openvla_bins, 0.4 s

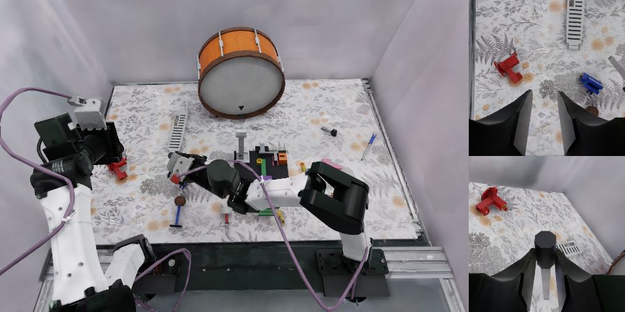R -171 3 771, -85 -45 26, 45 -89 -6, 20. L -324 -25 710, 2 -39 92, 100 -2 -2, 30. Camera 853, -2 -51 -86

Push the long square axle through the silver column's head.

128 128 129 128 129 128 0 128 128 128 128 128 128 86
